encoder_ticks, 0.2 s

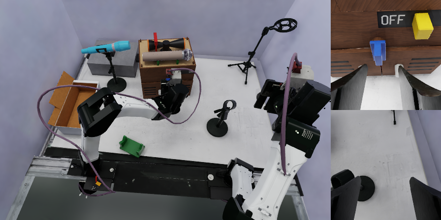R joints -26 42 69 -50 -16 -7, 215 -365 345, 92 -14 -37, -15 -99 0, 67. L joints -56 110 69 21 -61 -19, 387 -11 163, 98 12 -17, 12 -99 1, 40. Camera -188 -13 849, 53 2 -85, 7 -100 2
1750,2522,2835,1475,1870,1970,67,1413,3300,2832,2289,1352,1835,40

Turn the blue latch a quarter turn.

1750,2522,2835,1475,1870,1970,68,1435,3329,2855,2286,1355,1838,40
